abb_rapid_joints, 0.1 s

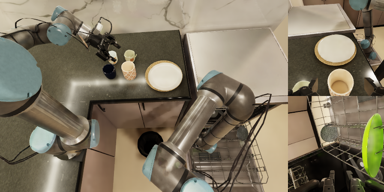R joints 61 -3 113 -78 114 128, 426 -429 475, 60 -64 -48, -1 60 -80, 25. L joints -73 -93 -117 -76 48 -67, 502 205 1045, 11 -69 -72, -99 -16 0, 87. Camera 33 -155 1662, 40 21 -89, 33 -94 -7
T_ROB_R: MoveAbsJ [60.7,-3.1,113.4,-78.3,114.2,128.0], vmax, fine, tool0;
T_ROB_R: g_MoveTo 25.5;
T_ROB_L: MoveAbsJ [-73.4,-93.1,-116.6,-76.4,48.0,-66.5], vmax, fine, tool0;
T_ROB_L: g_MoveTo 87.5;

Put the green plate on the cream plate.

T_ROB_R: MoveAbsJ [66.9,5.4,108.2,-76.7,121.8,133.7], vmax, fine, tool0;
T_ROB_R: g_MoveTo 24.8;
T_ROB_L: g_MoveTo 87.6;
